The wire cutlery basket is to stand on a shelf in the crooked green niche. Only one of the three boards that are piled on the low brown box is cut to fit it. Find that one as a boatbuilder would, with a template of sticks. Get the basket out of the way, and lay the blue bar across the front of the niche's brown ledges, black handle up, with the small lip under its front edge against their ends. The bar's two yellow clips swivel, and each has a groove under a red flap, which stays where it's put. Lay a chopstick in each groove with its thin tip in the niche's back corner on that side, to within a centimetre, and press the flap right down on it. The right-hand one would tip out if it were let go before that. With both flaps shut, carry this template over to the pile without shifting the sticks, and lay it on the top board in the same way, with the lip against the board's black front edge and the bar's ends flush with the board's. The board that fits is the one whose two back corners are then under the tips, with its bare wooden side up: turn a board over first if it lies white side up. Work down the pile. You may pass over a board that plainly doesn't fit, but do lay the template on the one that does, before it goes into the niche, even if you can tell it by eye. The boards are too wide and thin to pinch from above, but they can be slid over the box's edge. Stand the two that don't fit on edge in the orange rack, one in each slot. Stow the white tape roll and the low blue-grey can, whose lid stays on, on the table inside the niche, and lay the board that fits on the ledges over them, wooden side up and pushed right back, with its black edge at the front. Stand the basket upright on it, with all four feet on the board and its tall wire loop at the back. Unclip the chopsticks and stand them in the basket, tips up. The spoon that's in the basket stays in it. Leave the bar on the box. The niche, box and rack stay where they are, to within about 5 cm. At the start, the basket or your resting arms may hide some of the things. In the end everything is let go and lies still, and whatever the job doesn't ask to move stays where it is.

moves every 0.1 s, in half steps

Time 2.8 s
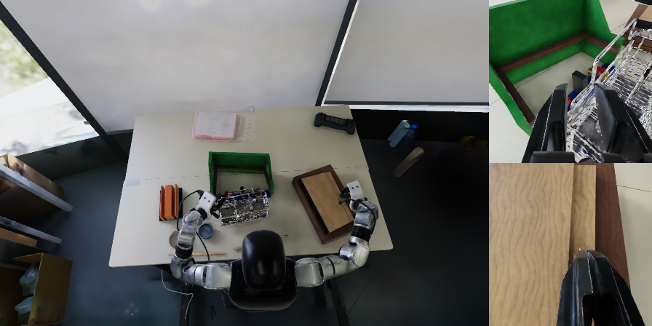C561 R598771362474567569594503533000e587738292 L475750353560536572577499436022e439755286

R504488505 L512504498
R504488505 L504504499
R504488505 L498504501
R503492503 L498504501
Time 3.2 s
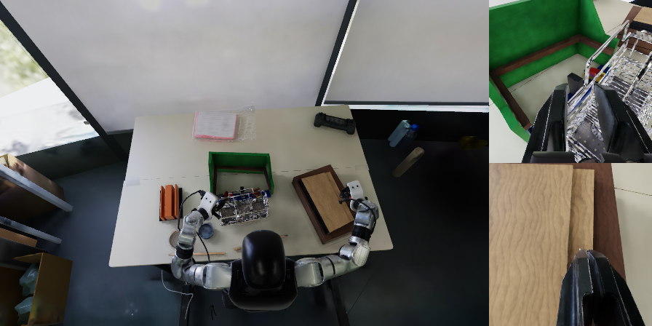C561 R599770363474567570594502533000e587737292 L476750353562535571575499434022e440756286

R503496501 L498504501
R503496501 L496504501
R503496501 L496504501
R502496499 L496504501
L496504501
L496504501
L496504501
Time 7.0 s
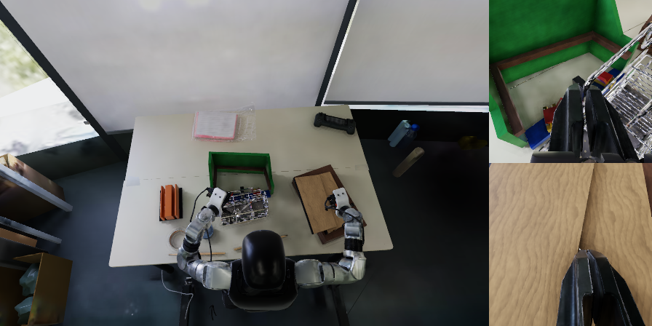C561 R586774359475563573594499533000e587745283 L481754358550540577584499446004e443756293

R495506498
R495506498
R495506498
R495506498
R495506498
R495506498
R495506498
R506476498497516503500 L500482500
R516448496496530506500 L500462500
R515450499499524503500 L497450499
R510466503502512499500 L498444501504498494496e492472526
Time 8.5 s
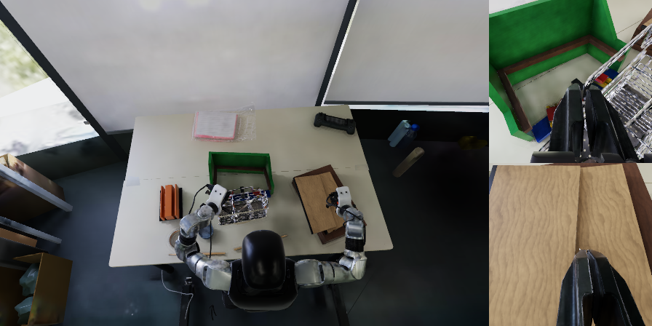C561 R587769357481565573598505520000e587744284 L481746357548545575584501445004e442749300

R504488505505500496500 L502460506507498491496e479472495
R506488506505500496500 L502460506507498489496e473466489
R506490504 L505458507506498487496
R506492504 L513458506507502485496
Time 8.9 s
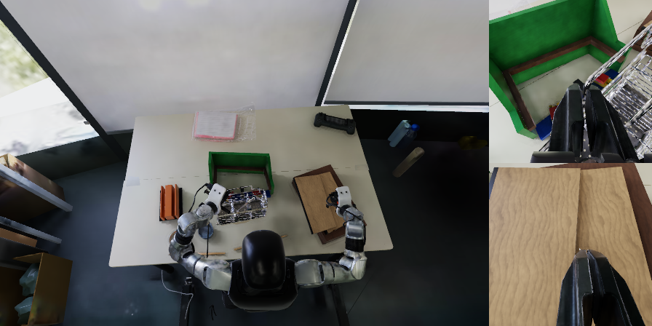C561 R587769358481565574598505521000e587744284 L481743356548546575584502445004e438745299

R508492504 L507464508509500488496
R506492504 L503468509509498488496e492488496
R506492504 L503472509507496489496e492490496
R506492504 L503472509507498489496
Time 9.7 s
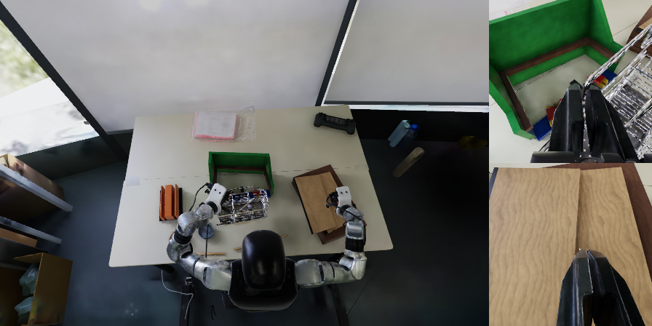C561 R587769358481565574598505521000e587744284 L481743356549546574583501445004e437743298

R506492504 L500472511509496490496
R505494502 L501472510509496490496
R506494504 L501472510509496490496
R506492504 L501472510509498488496
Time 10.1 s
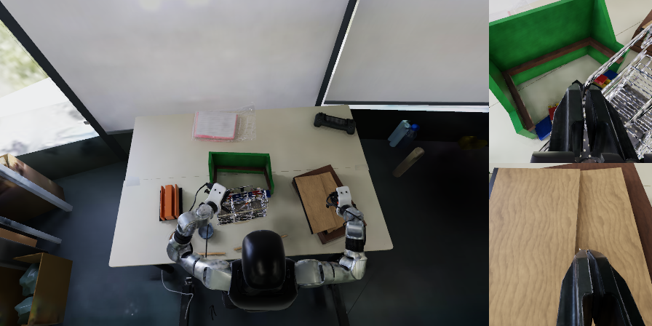C561 R587769358481565574598504521000e587744284 L481743356548546575584502445004e437743299

R505494502 L503472509509498488496
R505494502 L501472510509498488496
R505494502 L500472511509496490496
R505494502 L500472511509496490496
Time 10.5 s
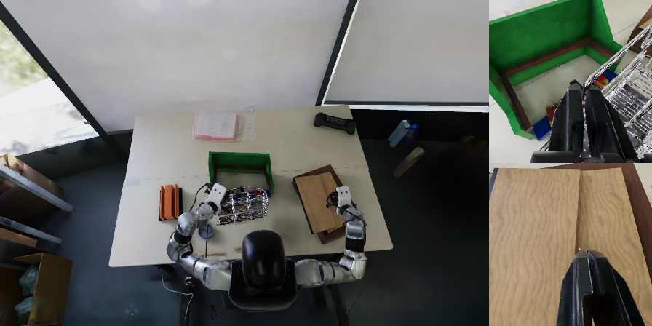C561 R587769358481565574598504521000e587744284 L481743356549546574583501445004e437743299

R505494502 L500472511509496490496
R503494503 L500472511509496488496
R503496501 L501472510509498488496
L501470510509498490496
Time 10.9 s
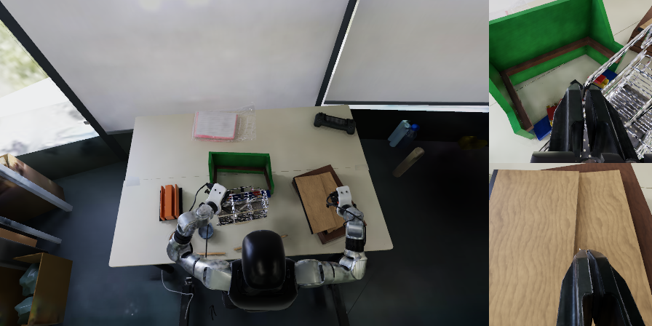C561 R587768358482564574598504521000e587744284 L481743356549546574583501445004e437743298

L500470513509496490496
L500470513509496490496
L500472513509496490496
L501472510509498488496
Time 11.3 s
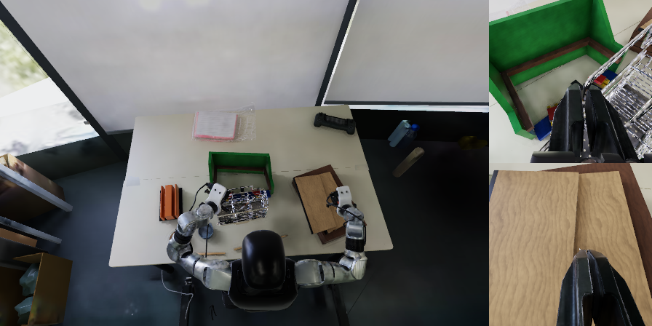C561 R587768358482564575598504521000e587744284 L481743356549546574583501445004e437743299

L501472510509498488496
L500472511509496490496
L498472513509496490496
L500472511509496490496
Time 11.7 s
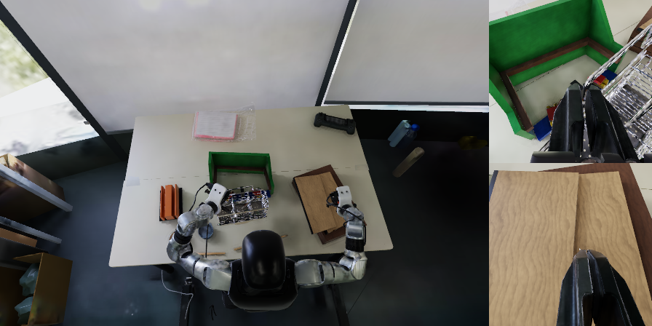C561 R587768358482564575598503521000e587744284 L481743356549546574583501445004e437743299

L501472510509496490496
L500472511509496490496
L501472510509498488496
L503472509509498488496
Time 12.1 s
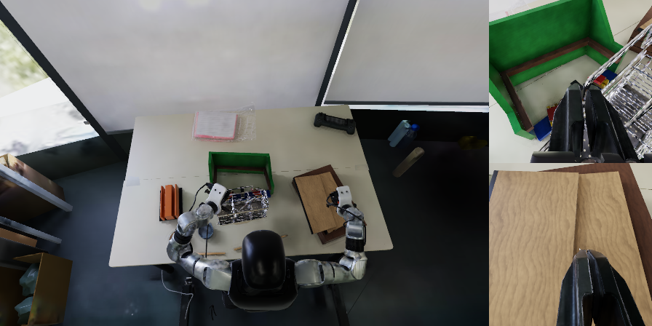C561 R587768358482564575598503521000e587744284 L481743356549546574583501445004e437743299

L501472510509496488496
L500472511509496490496
L501472510509498488496
L503472509509498488496
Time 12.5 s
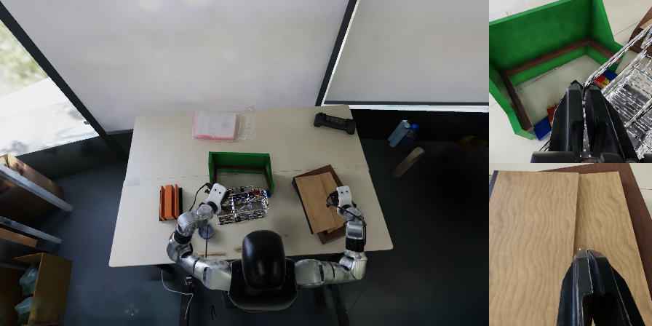C561 R587768358482564575598503521000e587744284 L481743356549546574583501445004e437743299

L501472510509496488496
L500472511509496490496
L501472510509498488496
L503472509509498488496
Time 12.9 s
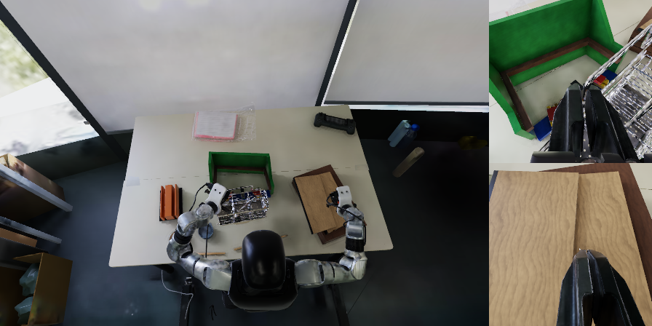C561 R587768358482564575598503521000e587744284 L481743356549546574583501445004e437743299

L501472510509496490496
L500472511509496490496
L501472510509498488496
L503472509509498488496
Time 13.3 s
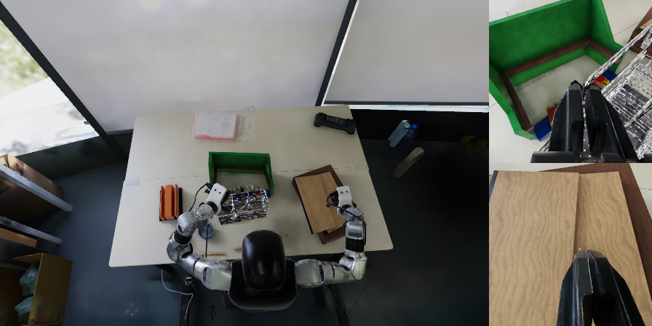C561 R587768358482564575598503521000e587744284 L481743356549546574583501445004e437743299

L501472510509496488496
L500472511509496490496
L501472510509498488496
L503472509509498488496
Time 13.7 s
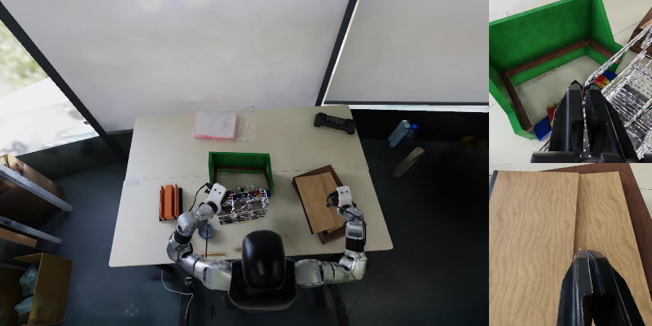C561 R587768358482564575598503521000e587744284 L481743356549546574583501445004e437743299

L501472510509496488496
L500472511509496490496
L501472510509498490496
L503472509509498488496
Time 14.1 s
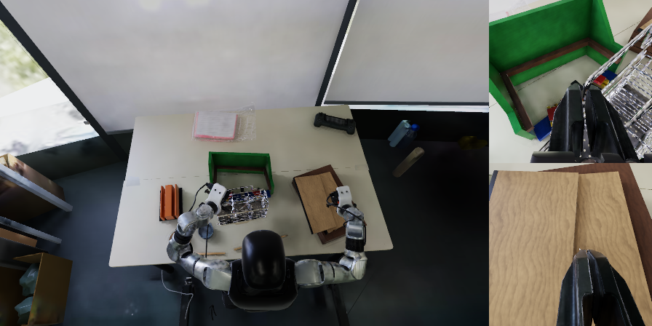C561 R587768358482564575598503521000e587744284 L481743356549546575583501445004e437743299

L501472510509498488496
L500472511509496490496
L500472511509496490496
L500472511509496490496
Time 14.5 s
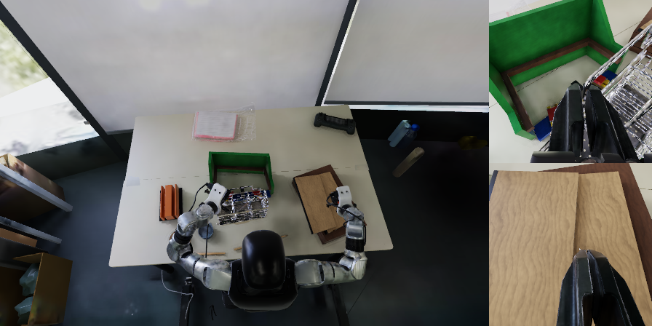C561 R587768358482564575598503521000e587744284 L481742356548545575584501445004e437743299

L501472510509496490497
L501472510509498488496
L501474510509498488496
L475466502509494488496
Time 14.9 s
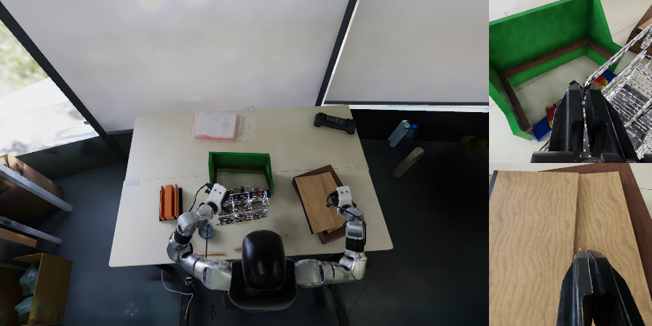C561 R587768358482564575598503521000e587744284 L481743355549545574583501445004e437743297

L443458495510486488497
L426450488510484488496
L427444486514486485496e470476439
L425442486514486485496e471476436
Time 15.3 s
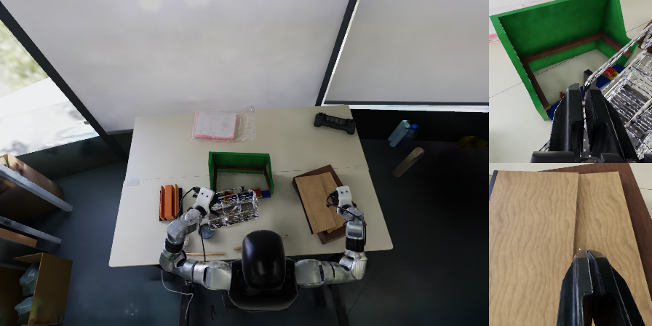C561 R587768358482564575598503521000e587744284 L468741351544547577587498451004e433741289

L422440490517482488496
L447438500521486486496
L442446497517484489496
L430454493514484491497e492486458
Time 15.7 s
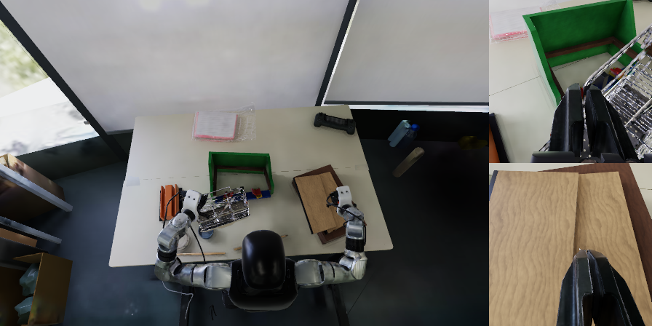C561 R587768358482564575598503521000e587744284 L458737349540543581591496458004e430739282

L430458495513482493497e491484457
L429450498518480496496
L427442497521480494496
L422452496518478496496
